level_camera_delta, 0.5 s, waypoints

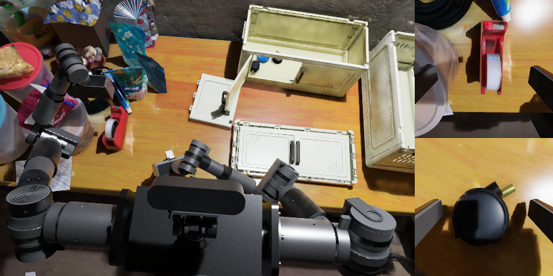R -142 1203 344, -32 89 31, 92 21 34, 78. L -387 1028 530, 1 100 -1, 100 -1 -8, 80. Camera 1236, 2 93 35, 100 -2 0

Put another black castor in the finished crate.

R502508500500500500499 L500500500
